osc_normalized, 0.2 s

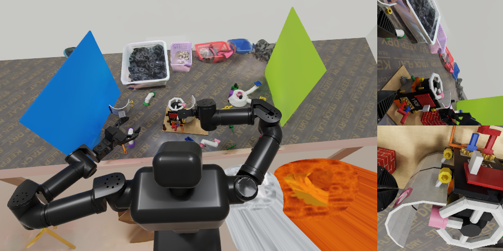R 526 -94 129, 56 7 -83, 82 11 56, 0. L 409 250 204, 78 -58 -23, -62 -75 -24, 77. Camera -167 -34 1178, 49 0 -87, -3 -100 -1

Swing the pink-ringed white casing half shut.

[0.021, 0.026, -0.001, 0.000, 0.000, 0.000, 1.00, 0.000, 0.000, 0.000, 0.000, 0.000, 0.000, -0.63]
